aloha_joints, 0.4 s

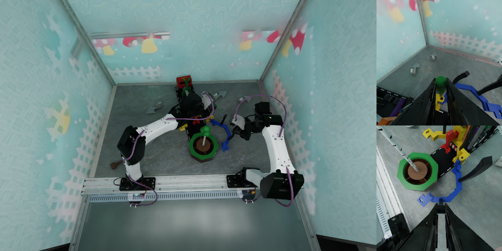R joints -5 66 63 -71 -31 -65, 227 -239 189, 27 48 -83, 89 -45 3, 12. L joints -47 107 84 2 14 5, 358 -136 236, 44 -83 -35, -88 -47 1, 18. Camera -148 6 953, 48 0 -88, -2 -100 -1
[-0.818, 1.867, 1.467, 0.029, 0.247, 0.095, 0.19, -0.089, 1.156, 1.098, -1.246, -0.535, -1.137, 0.13]

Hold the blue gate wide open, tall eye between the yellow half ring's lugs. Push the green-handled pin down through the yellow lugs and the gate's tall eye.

[-0.818, 1.867, 1.467, 0.029, 0.247, 0.095, 0.00, -0.054, 1.220, 1.180, -1.287, -0.495, -1.098, 0.00]
